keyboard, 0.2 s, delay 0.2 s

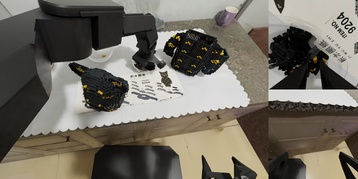R 311 503 -4, 13 52 85, 98 -17 -5, 99. L 42 470 410, -7 100 7, -60 1 -80, 22. Base. Camera 502, 1 87 50, 100 -1 0

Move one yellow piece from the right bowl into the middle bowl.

L> d1 f1 x1
